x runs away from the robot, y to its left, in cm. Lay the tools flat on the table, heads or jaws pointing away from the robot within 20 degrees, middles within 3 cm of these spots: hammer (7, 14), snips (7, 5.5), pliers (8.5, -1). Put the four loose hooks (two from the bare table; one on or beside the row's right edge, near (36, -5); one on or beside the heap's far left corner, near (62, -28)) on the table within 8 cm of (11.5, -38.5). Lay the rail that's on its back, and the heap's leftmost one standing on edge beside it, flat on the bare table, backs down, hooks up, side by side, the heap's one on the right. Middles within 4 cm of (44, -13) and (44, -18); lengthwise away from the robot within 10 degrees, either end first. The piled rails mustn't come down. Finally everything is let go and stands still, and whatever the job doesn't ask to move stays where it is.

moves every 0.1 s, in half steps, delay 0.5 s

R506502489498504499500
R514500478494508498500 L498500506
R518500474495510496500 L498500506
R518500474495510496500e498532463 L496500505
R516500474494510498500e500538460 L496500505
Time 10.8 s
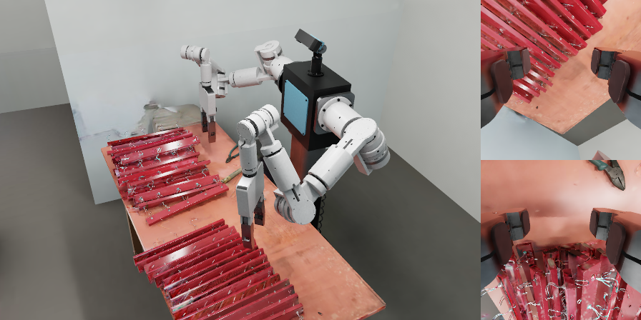C534 R458794742500600500533500406101e469735803 L512770530507600506539492592102e547727513

R520502469495510496500 L499500504
R513500481497504497500
R511498483496504499500
R514500478494508498500e502522475
R518500474495510496500e503528469
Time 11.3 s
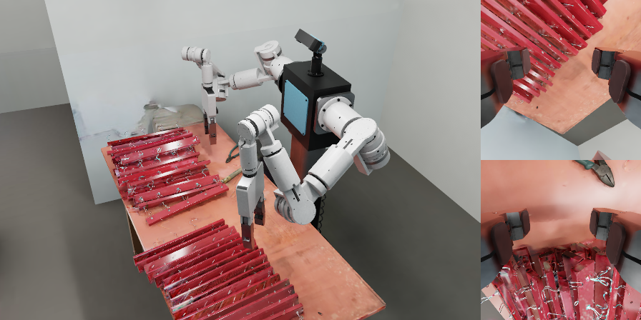C534 R461795738501600496524496403101e469739800 L512770530507600506539492592102e547727512

R519500471495510496500
R516500472494508498500
R518502474494508498500
R512500485496506499500
R511500483499506497494e501516473
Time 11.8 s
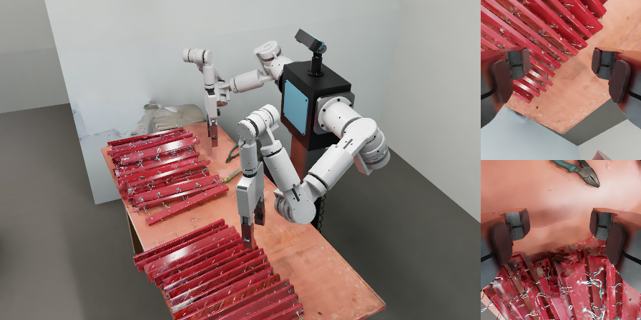C534 R464796732502600493516493401101e470744794 L512770530507600506539492592102e547727512

R514500478499508497494e499518461
R519500471499508497507
R518500473499510497500
R516500472498510499500
R516500474498508499500
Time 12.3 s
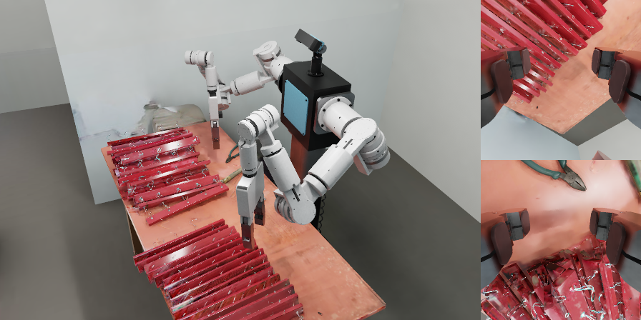C534 R468796727503599490507490401095e470748790 L512770530507600506539492592102e547727512

R514500479499506497500
R516500480501506498500
R517500476501508498500e500510464
R516500472498510499500
R518500473498510499500
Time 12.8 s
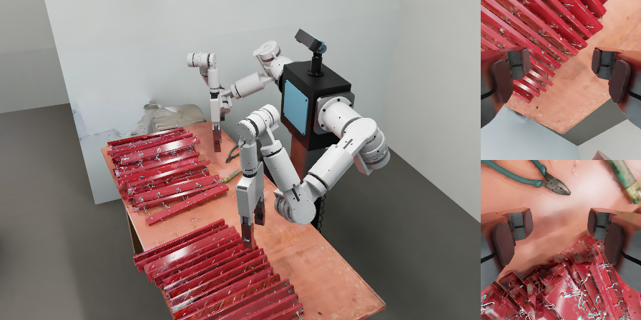C534 R471797720504599488496488401095e470751782 L512770530507600506539492592102e547727512

R518500474501508498500
R510500484e496494492 Le500500500
R510500484498504499500
R510500484498508499500
R514500479501508498495
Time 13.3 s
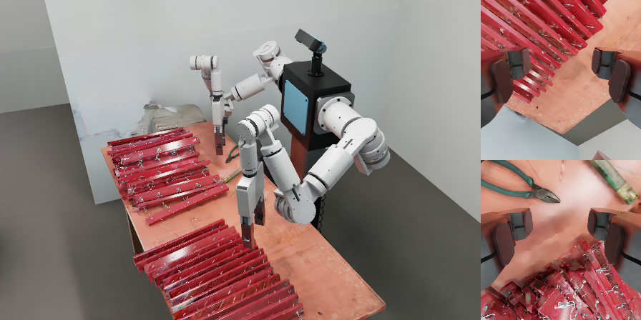C534 R475798715504599488487489401095e470753775 L512770530507600506539492592102e547727512

R510498484e497496486 Le500500500
R512498483500504500500
R514500479500508500500
R517500476501508498500
R518500474501508498500
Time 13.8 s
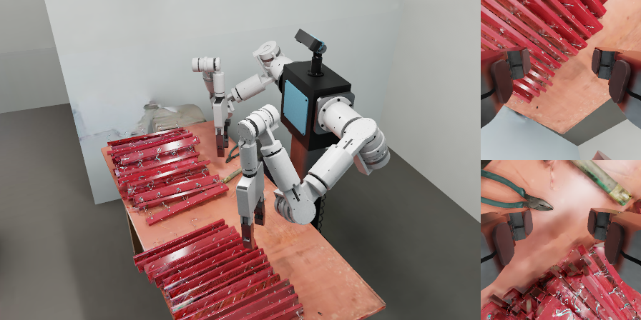C534 R478798711504599488480489403091e470753771 L512770530507600506539492592102e547727512

R518502474500510500500
R514500478500508500500
R514500478501506498500
R517502476501508498500
R518502474500510500500e510508461
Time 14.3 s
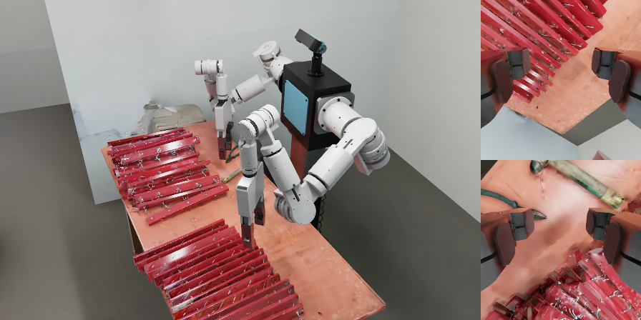C534 R482799706504599489472490404091e470753765 L512770530507600506539492592102e547727512

R518500474502508501500e510506459
R520500475503508499500
R518500474501508498500
R514500479500506500500
R516502480502508501500
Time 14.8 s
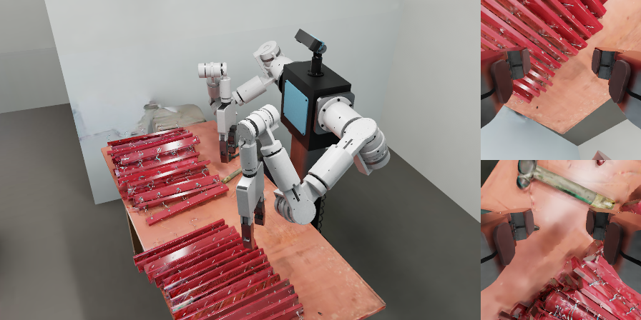C534 R485800700503599489463491408091e471754758 L512770530507600506539492592102e547727512

R517502476503510499500
R518500474501508498500
R517502476501508498500
R517502476502510501500
R520502475502510501500
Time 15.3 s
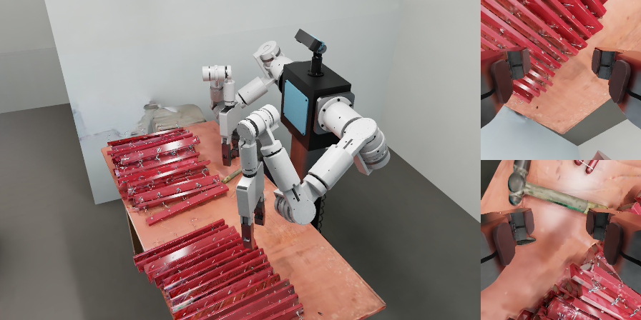C534 R489800694502600491455492411091e473755749 L512770530507600506539492592102e547727512

R516500478501506498500
R516500480501506498495
R516502478502510501495
R518502474502510501500
R518502474501508498500e500488481
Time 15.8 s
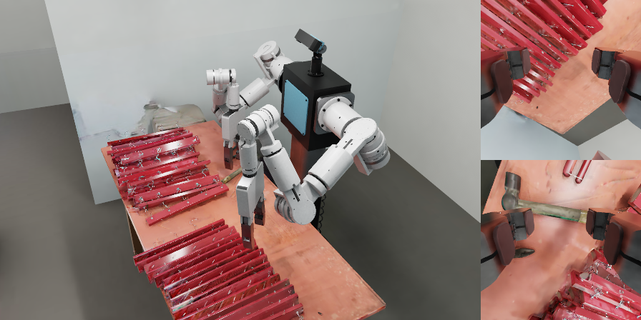C534 R493801688501600492446494416091e476755741 L512770530507600506539492592102e547727512

R517502476501508498500e497486484
R516502478503510499500
R515500482503508499500
R516500480502506501500
R516500478502508501500
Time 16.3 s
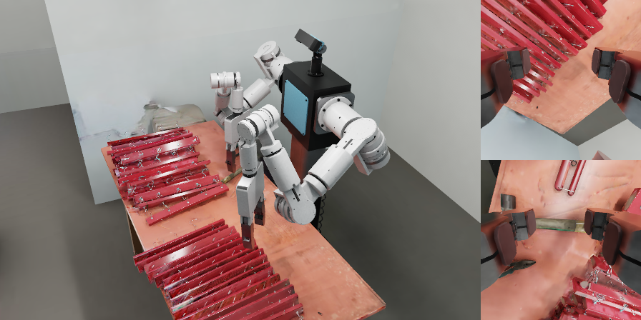C534 R497802682500600494438495422085e478755734 L512770530507600506539492592102e547727512

R518502474501510498500e500488481
R518502474501510498500e500486483
R514502479502508501500
R516500480502508501500
R516500480503508499500
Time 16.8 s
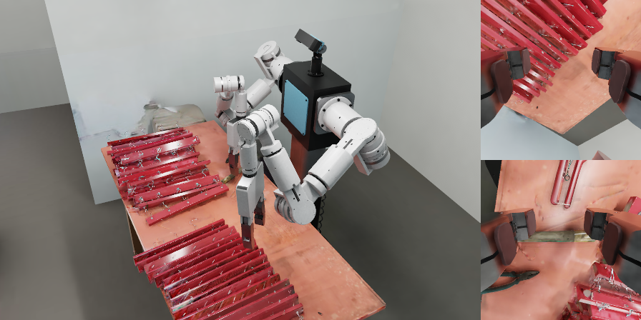C534 R501803677500600495431497427085e480754729 L512770530507600506539492592102e547727512

R509500486
R508500490500502500500
R510500489500504500500e496488492
R511500487501504498500e495486492
R507500488503504499500
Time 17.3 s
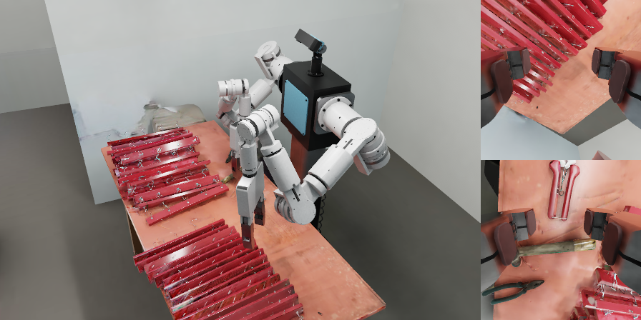C534 R505804671500600497424498434085e482752724 L512770530507600506539492592102e547727512

R508500490502504501500
R509498488500504500500
R508498490
R507500492501502498500
R507500492501504498500e492488497
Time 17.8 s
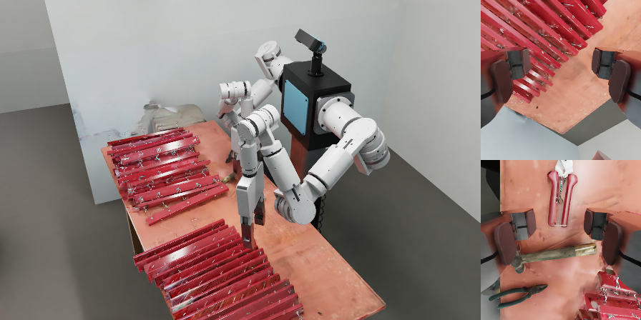C534 R507805668500600498422499438085e482751722 L512770530507600506539492592102e547727512

R506498494e491486497
R501498496502502501500
R504500495
R504498495
R504498495500502500500
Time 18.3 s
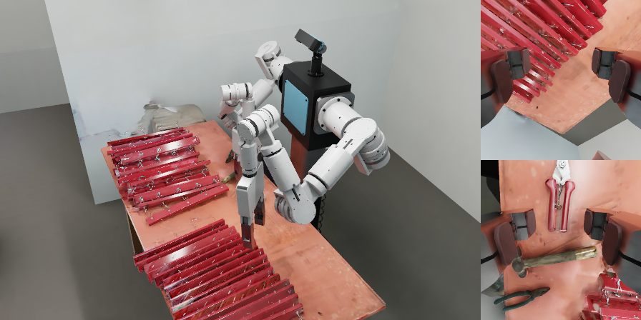C534 R509805665500600499419499441085e484750719 L512770530507600506539492592102e547727512

R504498495
R506500496
R506500496e491490501
R503498497501502498500e490488503
R501498498
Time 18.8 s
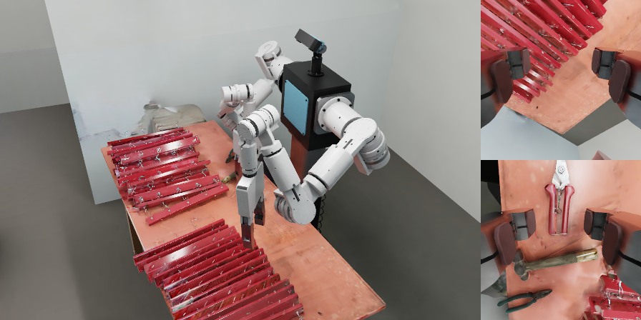C534 R510805664500600499418500443085e483749718 L512770530507600506539492592102e547727512

R503498497
R504498495
R504500495500502500500
R503500497
R503498499
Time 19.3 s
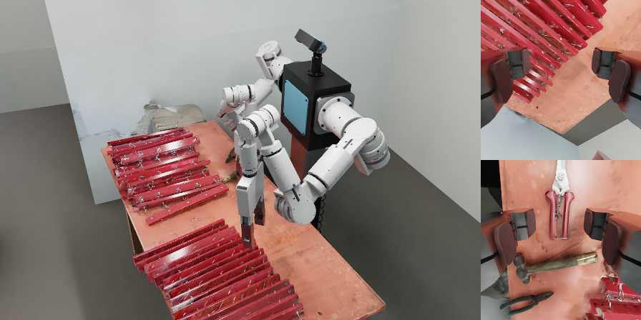C534 R511805662500600499417500444085e483747717 L512770530507600506539492592102e547727512

hold
hold
hold
R506508494
R510518489
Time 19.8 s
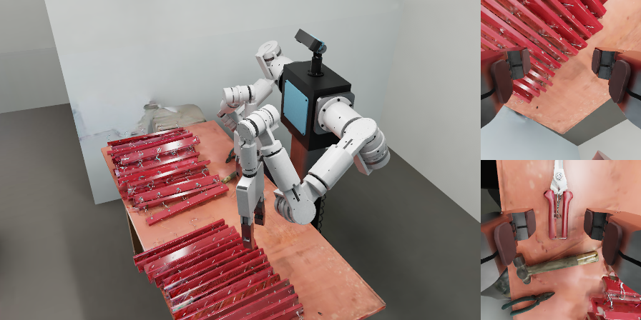C534 R511805662500600500416500446085e483747717 L512770530507600506539492592102e547727512

R513524488499502502500
R513524488
R512522490499500502500
R512520490
R509522493499500502494
R504522495500500500494e494502511
R503520499e490500511
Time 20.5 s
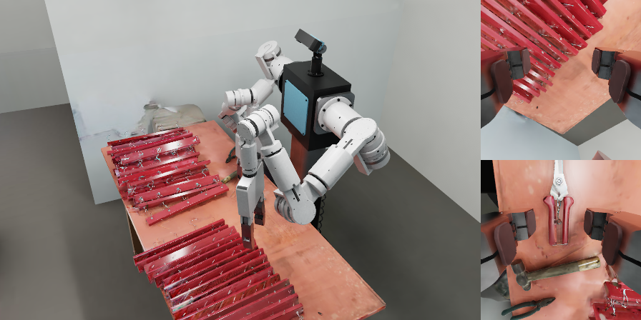C534 R513809660499600499416499446085e485749716 L512770530507600506539492592102e547727512

R499518502
R502516501
R501512498
R500508500499500502494
R500508500499500502494
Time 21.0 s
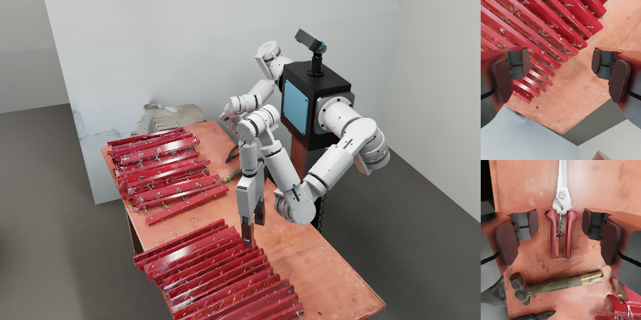C534 R516814657499600498416498446078e486751716 L512770530507600506539492592102e547727512

R500506500500500500496
R502502501500500500492
R500498500500500500460e490492503
R500494500500500500460e489490502
R497492501500500500464
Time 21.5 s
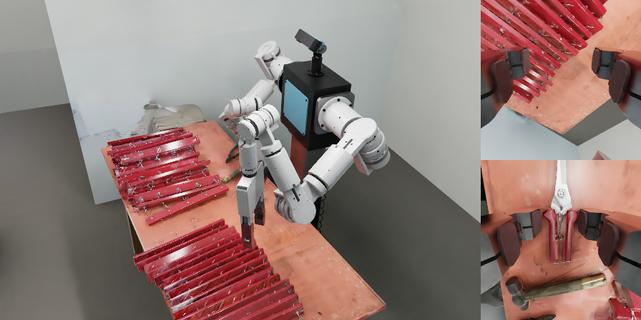C534 R516817657498600498416497446069e486751718 L512770530507600506539492592102e547727512

R500490500500500500483
R500482500500500500488
R500474500500500500488
R501472498498500499488
R501484498
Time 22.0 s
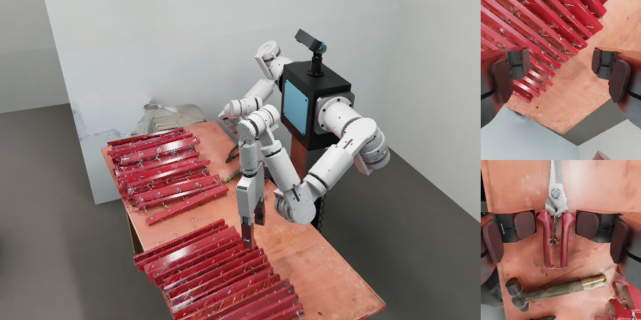C534 R516818657498600498416497446030e485750718 L512770530507600506539492592102e547727512

hold
hold
hold
R503496491497510497490
R509490480492518493490
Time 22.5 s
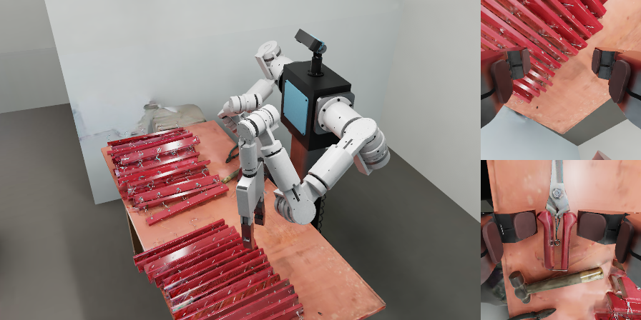C534 R515813657498600498416497446026e484748717 L512770530507600506539492592102e547727512

R510486478490520492490
R510488478490520492490
R511492476488522491490
R512492479490520492490
R512494479494522494490e499500502
R513496475498524495490e501492492
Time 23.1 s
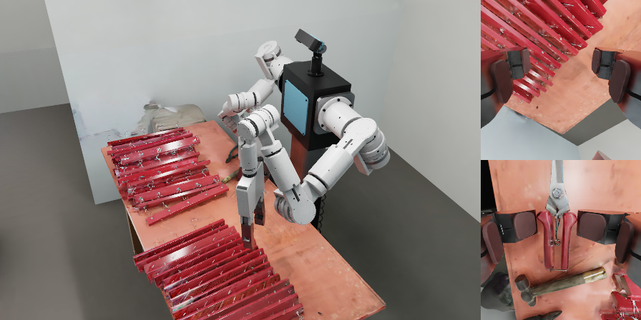C534 R517811655500600495411498454026e485749717 L512770530507600506539492592102e547727512

R511496476499522496490
R509498476499522496490
R513500475499524496490
R513500475499524496490
R513500475498522495490e501492492
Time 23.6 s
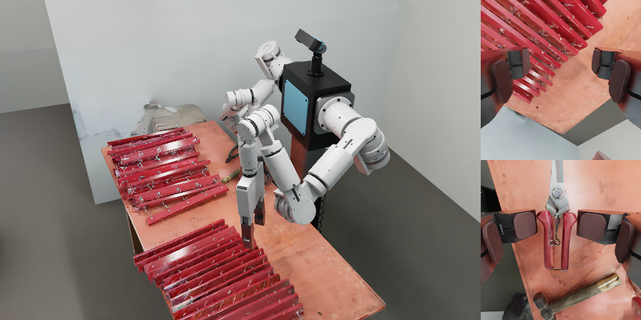C534 R520809649505599486404501473026e486752718 L512770530507600506539492592102e547727512

R514500473498524495490e496490492
R511500476499524496490
R511500476499522496490
R513500475499522496490
R513500475500524494490
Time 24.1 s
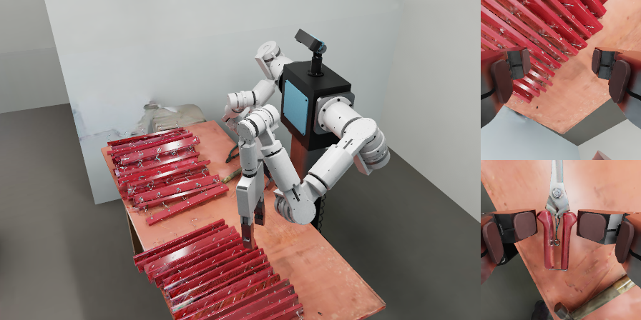C534 R523809642506599484400505495026e489752715 L512770530507600506539492592102e547727512

R514500473498524493490e498490493
R514500473498522493490e493486495
R509500476499522496490
R511500476499524496490
R515500476500522494490
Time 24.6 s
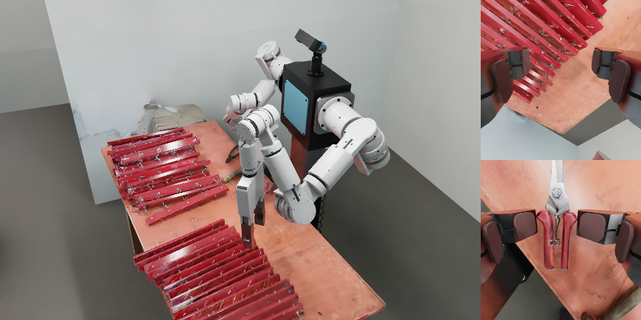C534 R525809636506598482402509518026e490751712 L512770530507600506539492592102e547727512

R511500474499522496490
R509500476498524495490
R509502476498522495490
R511502474500522494490
R511500476500522494490
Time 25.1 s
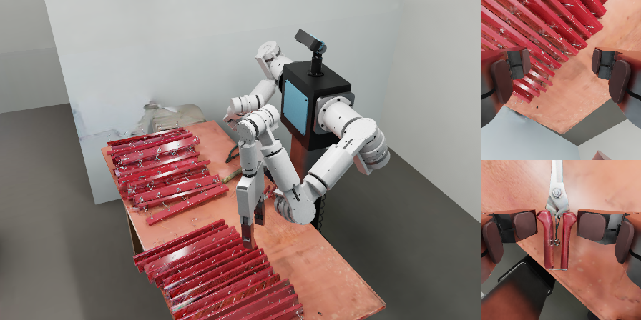C534 R529809629508597479409516539026e491749710 L512770530507600506539492592102e547727512

R509500476498522493490
R509502476498522493490
R511502476499524491490
R511500476499524491490
R511500476498522493490
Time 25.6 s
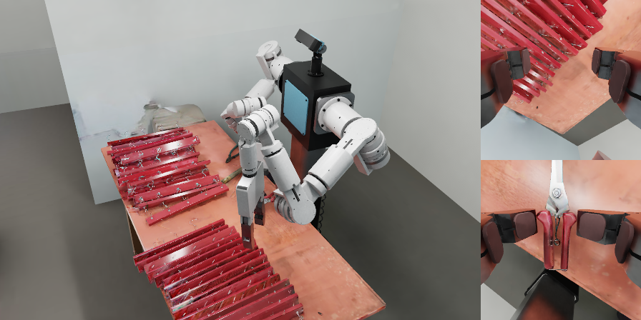C534 R532809622509597476421522558026e488744708 L512770530507600506539492592102e547727512

R509502476498522493490
R511502474498522493490
R511500476498522493490
R509500476498522493490
R511502474499522491490
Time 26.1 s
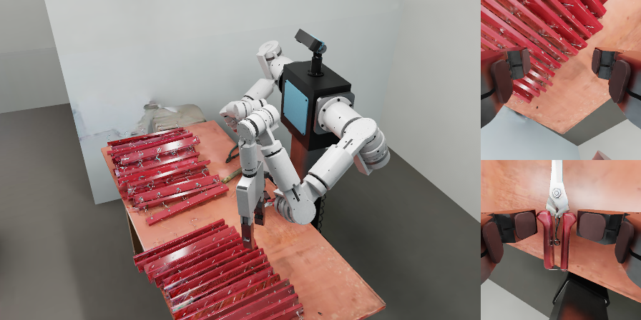C534 R535809615511596472438528573026e487741708 L512770530507600506539492592102e547727512

R509502476499522491490
R508502477496516494490
R511500476495508496490
R513500475496508494490
R511502474495508496490
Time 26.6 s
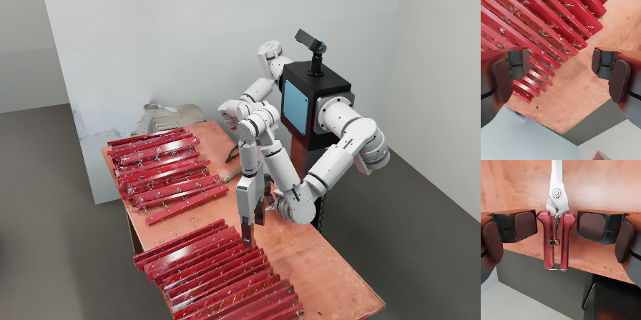C534 R539809608512594468457534584026e486737706 L512770530507600506539492592102e547727512

R511502476495508496490
R510504478495504496490
R511506476494500498490
R510506478494500498490
R509506480494500498490
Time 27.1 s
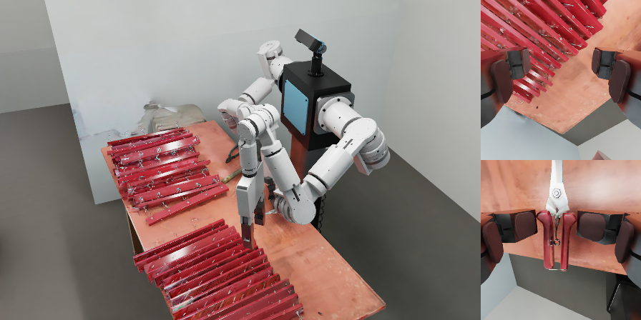C534 R542809602513592464470539587026e485735706 L512770530507600506539492592102e547727512

R509506482494500498490
R510504484e512524502
R507504486496500499490e514524503
R505504487494500498490e515532505
R510504489
